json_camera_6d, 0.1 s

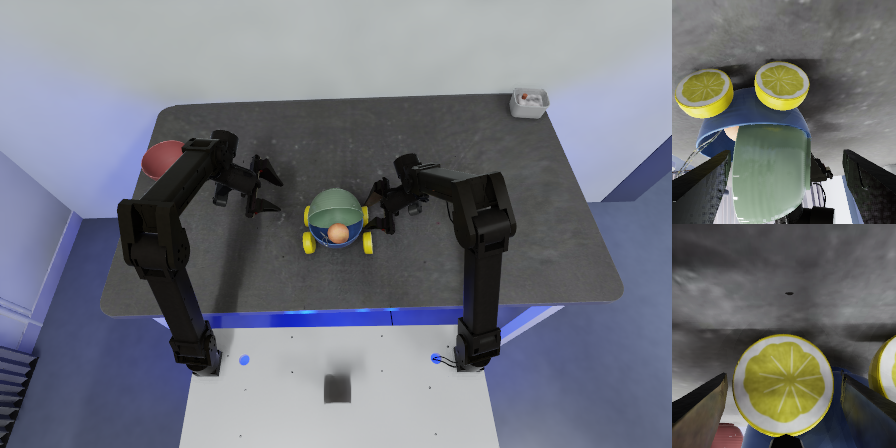R 87 -23 1037, -65 38 66, -2 86 -51, 69. L -149 -72 951, 69 31 66, 1 -91 42, 69. Camera 920, -2 -51 -86
{"right": {"position": [0.087, -0.023, 1.037], "rotation": [0.763, 0.339, 0.550, -0.016, 0.861, -0.509], "gripper": 0.069}, "left": {"position": [-0.149, -0.072, 0.951], "rotation": [-0.726, 0.277, 0.629, 0.014, -0.909, 0.416], "gripper": 0.069}}

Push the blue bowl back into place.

{"right": {"position": [0.101, -0.030, 1.024], "rotation": [0.764, 0.340, 0.549, -0.016, 0.860, -0.511], "gripper": 0.069}, "left": {"position": [-0.149, -0.072, 0.951], "rotation": [-0.726, 0.277, 0.629, 0.014, -0.909, 0.416], "gripper": 0.069}}
